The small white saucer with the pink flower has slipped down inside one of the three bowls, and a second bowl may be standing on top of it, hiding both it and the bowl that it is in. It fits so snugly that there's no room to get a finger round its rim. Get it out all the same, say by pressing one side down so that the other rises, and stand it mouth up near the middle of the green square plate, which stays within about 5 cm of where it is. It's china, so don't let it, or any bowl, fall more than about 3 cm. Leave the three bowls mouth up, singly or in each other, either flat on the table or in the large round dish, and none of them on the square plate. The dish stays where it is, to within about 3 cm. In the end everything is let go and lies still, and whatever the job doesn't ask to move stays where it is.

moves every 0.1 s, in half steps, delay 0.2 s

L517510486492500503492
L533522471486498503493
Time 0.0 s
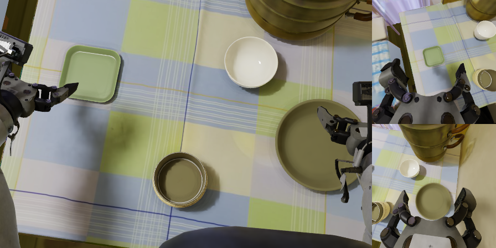C577 R576709309499558581600500502121e575704187 L436707324530558576593501463121e433699209

L561536450476498504480
L580548432467496507483e511500469
L593550424465498508473e505500471
L595554420463500510482
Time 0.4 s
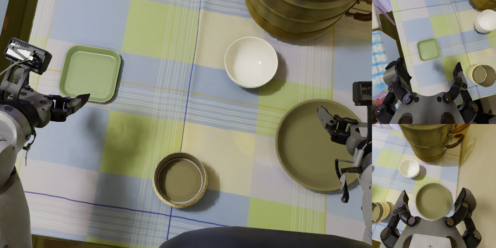C577 R576709309499558581600500502121e575704187 L444712317525570567594499466104e436700206

L597554422463498510473
L599552424465498508481
L588558419463502512473
L582562415461504516482
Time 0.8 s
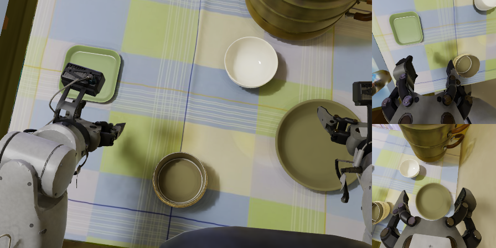C577 R576709309499558581600500502121e575704187 L463723301519586547596494472072e431698206

L569558425465504516479e410418646
L553546444473504515487
L539528468483502510488
L528518477488502505493
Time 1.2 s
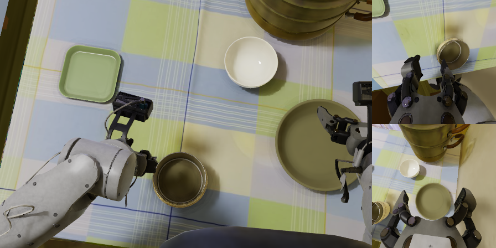C577 R576709309499558581600500502121e575704187 L480733285513596523596493474043e405685227

L513508491
L506502497e499492514
hold
hold
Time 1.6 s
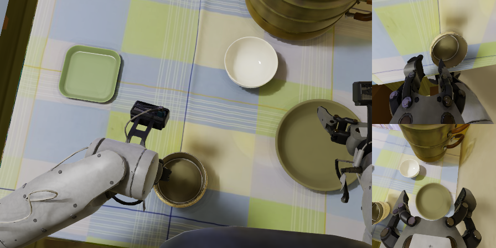C577 R576709309499558581600500502121e575704187 L485737281510598516596494474034e406682236

hold
hold
L498518502
L498532504
L500544498
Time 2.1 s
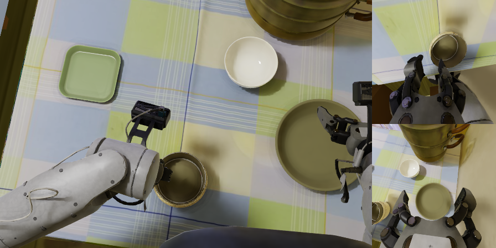C577 R576709309499558581600500502121e575704187 L485737282510598516596494474034e405681237

L502548500
L502538498e502502502
L502526496e501496506
L498512500500500502466
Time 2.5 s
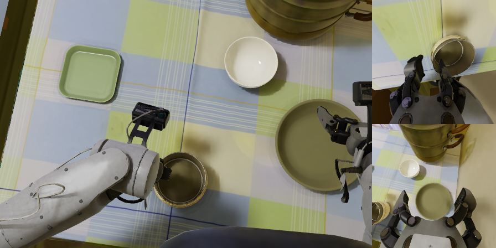C577 R576709309499558581600500502121e575704187 L485745282510598516596494474034e406683235

L500506500500498502466
L502502500500500500480
hold
hold
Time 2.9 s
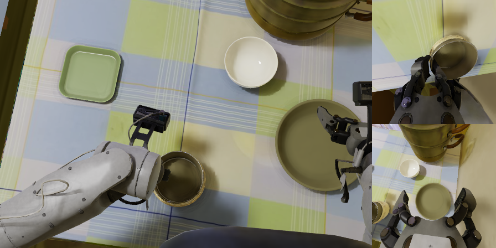C577 R576709309499558581600500502121e575704187 L485748282510598516597495475002e406683236

hold
hold
L500478500
L500454500
L483428512502496500498
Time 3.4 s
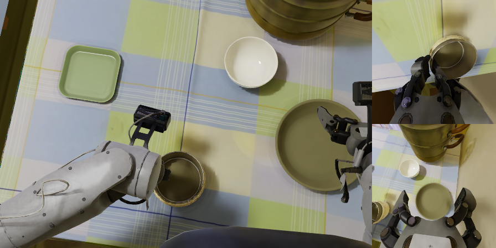C577 R576709309499558581600500502121e575704187 L485748282510598516596495474002e407683236

L464418524504494500499
L428438541504488500499
L401460552504484500499e434444486
L387502553502482500499e439452474
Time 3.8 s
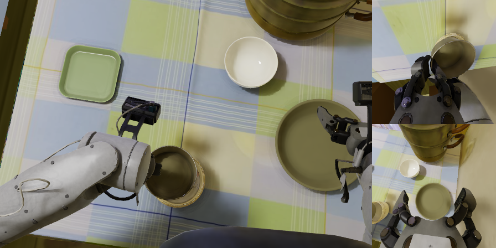C577 R576709309499558581600500502121e575704187 L479735284509598515597495478002e401677238

L391530551502482502499
L413554533500484502499
L438562522500490500499
L461550512498494500499
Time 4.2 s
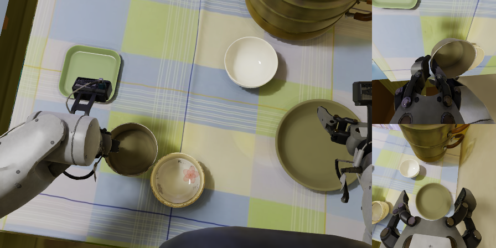C577 R576709309499558581600500502121e575704187 L458737295507598518599495489002e392670233

L473534509
L493512507
hold
L506498501
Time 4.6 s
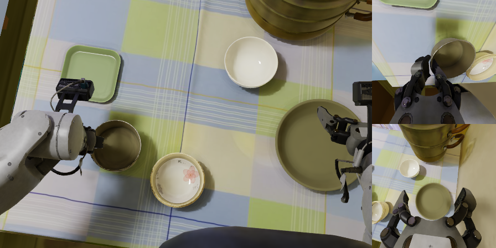C577 R576709309499558581600500502121e575704187 L450746297506598517600495493002e391671230

L506498501
L504498502
hold
hold
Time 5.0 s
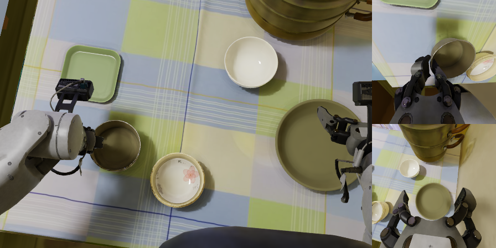C577 R576709309499558581600500502121e575704187 L450746297506598517600495493002e391671230

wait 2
L504512504502500496499
L509526505501500490499
L504532500499498492499
L500528498
L500522498
L498518496
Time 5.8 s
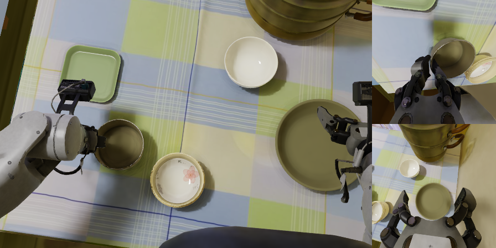C577 R576709309499558581600500502121e575704187 L452750299511598519599490493002e392673229

L498512496498500500520
L498506496498500500520
L498502496498500500515
L498502498
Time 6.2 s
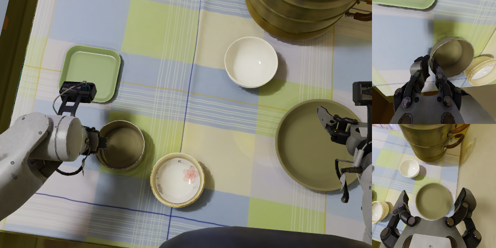C577 R576709309499558581600500502121e575704187 L452752299511598518599490493006e393674228

hold
L496502498
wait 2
R481510494498498498493 L496476496
R460520486496494498493 L493452493
R425534475494488497482 L522432478502494496507
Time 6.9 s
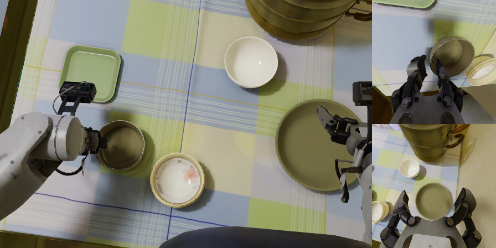C577 R576709309499558581600500502120e575704186 L452752298511598517599490493021e392674228

R406544467491486495486 L548428459503488488507
R390552461490484497477 L580440436502486480505
R388554461488484497484 L591452427504480478500
R385556459487484495476 L591462427502482478500
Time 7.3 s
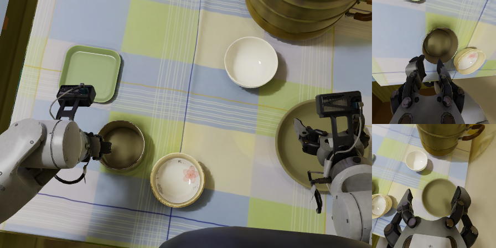C577 R564715305496562579600497508103e573703183 L456741293514597518599486498026e389671226

R385556459487484495483 L582466436502486480500e528546443
R385556459488482497475 L556476456503490486500e529542451
R387554459488482497483 L541484468499492488500
R390554461489484495476 L517492486499496494500
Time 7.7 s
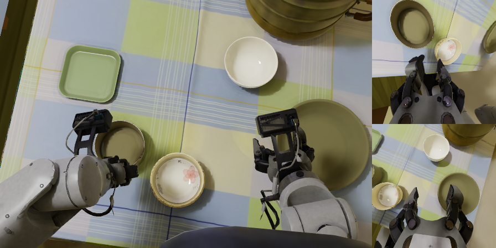C577 R539727296490569572598493520071e568703179 L474732279526594523595471511028e392677216

R388554461489484495484 L508496495
R400546466490486497481
R415538470492488497488
R442524482494492499489 Le515514488
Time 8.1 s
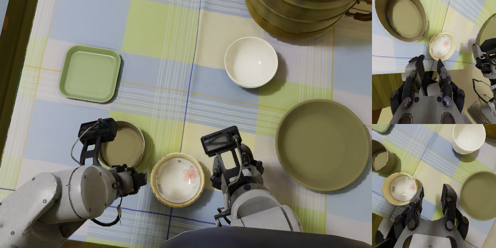C577 R518738288485574565594491532043e562703178 L478730276529593523594468513028e396682211

R461516488496494498495 Le517516486
R483506496
R492502497
hold
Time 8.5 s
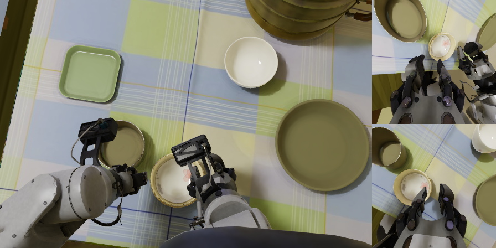C577 R508743285483577561592491537031e558703179 L478730277529593523593467514028e398683210

hold
hold
hold
hold
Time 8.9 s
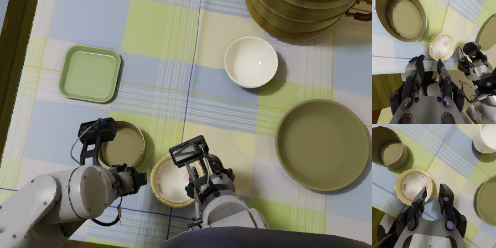C577 R507743284483577561592491537031e558703179 L478730277529593524594467514028e398683210

hold
hold
R502524504494500499500 L508504501498500500500
R503548506490502497500 L516510502496502500500
R511552509487502493500 L520516504494502501500
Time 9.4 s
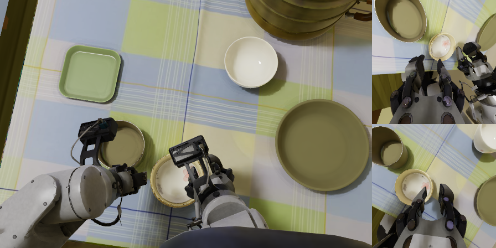C577 R507743284483578561592491537031e558703180 L478730277529593523593467513028e398683210

R515546509485502493500 L521516506494502501500
R511534511489500495500 L521514506494502501500
R507528507492500497500 L520514504494502501500
R502524504494500499500 L520516504494502501500e526516516
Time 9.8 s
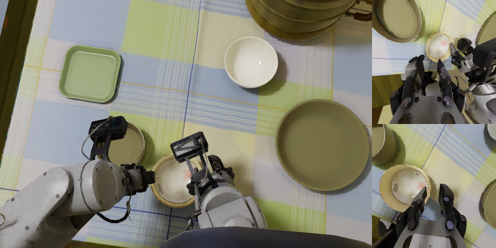C577 R509753285487584553592491537031e556704184 L482733277530594519594468513028e401685214

R500522504496502498500 L520516504494500503500e528516515
R496520504496502498500 L522514504494500501500
R494518503 L520512504494502501500
R492516503498500498500 L510508503
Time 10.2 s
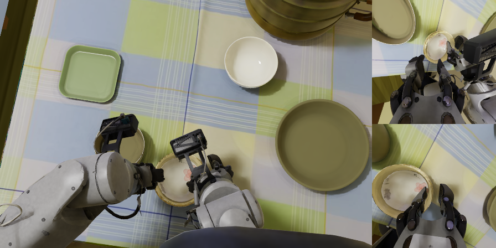C577 R509758286488586550592491537031e555704187 L486736278529594515594469513028e405688217

R490516501 L502504502
R494508501
R502508498
R504506496
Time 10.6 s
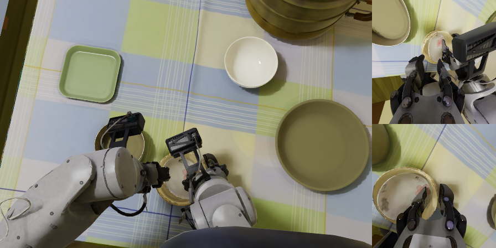C577 R507760287488586549592491537031e553704188 L488736278529595513594469513028e407689219

R504506496
R504506496
R504506496
R504506498
R504506498
R504506498 L504516500
R504506498 L508532499496502502500
R504506498 L509544493492502505491
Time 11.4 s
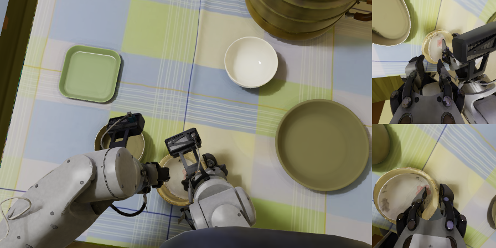C577 R506760287488586549592491537031e553704188 L488737278529595513594470513028e407689219

R504506498 L510542497494502505491
R504506498 L510534499498502502491
R504506498 L510528501
R504506498 L508524499
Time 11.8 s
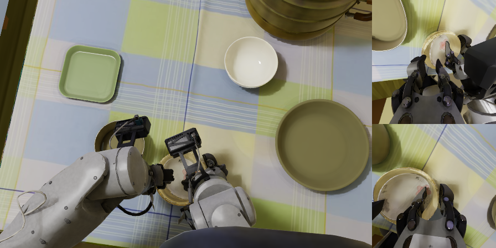C577 R506760287488586549592491537031e553704188 L489745278526596510595472514020e410691220

R504506498 L508522497
R504506498 L504514498498500500483
R504506498 L500508496498500500484e511508489
R504506496 L502502498500500500494e509506489
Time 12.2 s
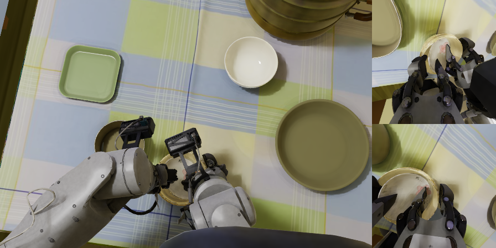C577 R506760287488586549592491537031e553704188 L491750279526596510595473513011e413692219

R504506496 L504500496498500498495
R504506496 L504500496498502498495
R504506496 L504500496498502498495
R504506496 L503500494
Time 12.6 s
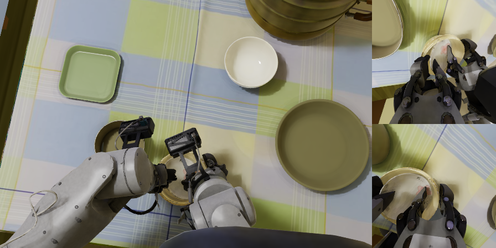C577 R506760287488586549592491537031e553704188 L491750279525596510595473514005e414693218

R504506498 L503500494
R504506496 L504500496
R504506496 L502500496
R506482495504500502500 L491488493
R506458495510500503500 L481476492
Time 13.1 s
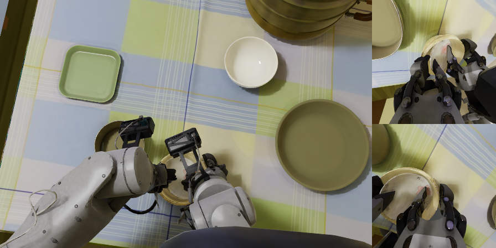C577 R506760287488586549592491537031e553704188 L491750279526596510595473513005e414693218

R514424499521498508500 L480464502502498496496
R522404500527498511500 L486458503503498494500
R545394504533502513500 L485452512505498489500
R561390506538504514500 L482446522507496487500
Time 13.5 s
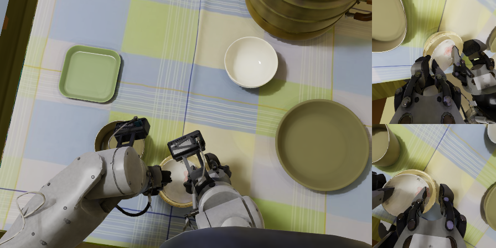C577 R508750286485580557592491537031e557703183 L489745277529595508595470513002e411691217

R589414521525518510500 L452448559509488487500
R606438536513530507500 L425452590513482487499
R611444549511536505500 L402456610515476488499
R612446551508536503500 L400458608513474487499
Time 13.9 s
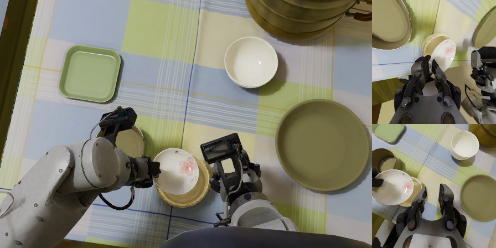C577 R522731290485566573596492527031e565702174 L484735283539591512590460515002e408690215

R610444553509536505500 L400460610511474487499
R610442555511538505500 L401462612511474487499e480482526
R610442555511538505500 L399482615513474487499e485486530
R610442555511536505500 L395502615513476489499
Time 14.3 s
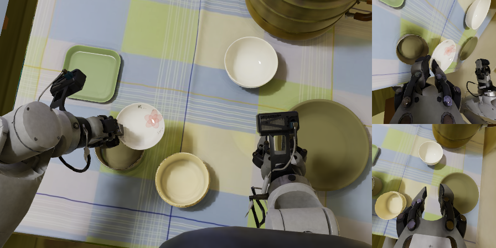C577 R545722299503562578600494501031e564703178 L467726303546585525582448525002e406688216

R595450547508532503500 L402536604511476489499
R582456540508528503500 L412558601511476487499
R555468531506520503500 L426568582507480489499
R538476522504514502500 L435562571505482491499
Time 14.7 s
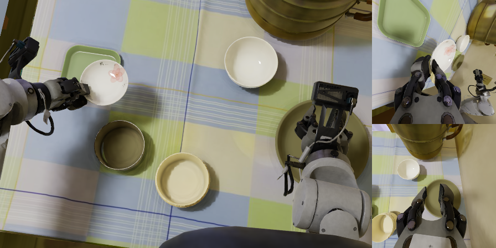C577 R565713309521559578597497476031e561704186 L448729325550577539572438531002e406687222

R515486511502506502500 L453542553503488494499
R505490506 L465526536504490496499
R500494502 L480508522504494498499
R500494502 L489502509
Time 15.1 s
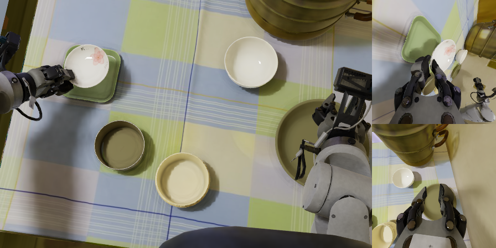C577 R572710312527558577595498468031e560705191 L438740336551573545565433535002e410688229

R500494502 L495496509
R498494502 L495496507
R498494502 L495498507
R500496500 L492498505
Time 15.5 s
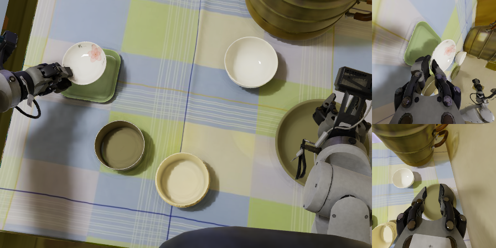C577 R572710312527558577595499468031e560705192 L436742338551572547563431536002e410688230

L494498505
L496498502
hold
hold
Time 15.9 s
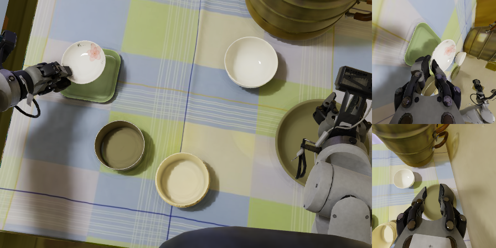C577 R572709312527557578595499468031e560705192 L436741338551572547563431536002e411687231

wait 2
L498520502498500504499
L496540502495500509499
L500558500493500511499
L502566502493500513499
L504552500495502509499
